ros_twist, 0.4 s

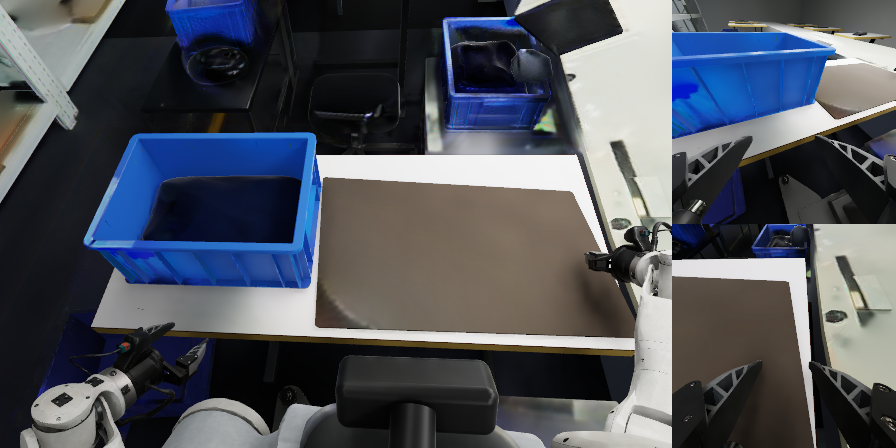R 508 -480 34, 64 9 -76, 7 -100 -5, 62. L 245 405 147, 75 -32 -57, -37 -93 4, 82. Camera -23 28 946, 56 10 -82, 7 -99 -8

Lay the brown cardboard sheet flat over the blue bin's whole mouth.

right_twist: {linear: {x: -0.001, y: -0.001, z: -0.007}, angular: {x: 0.01, y: 0.00, z: 0.00}}
right_gripper: {position: 0.062}
left_twist: {linear: {x: 0.000, y: 0.000, z: 0.000}, angular: {x: 0.00, y: 0.00, z: 0.00}}
left_gripper: {position: 0.082}
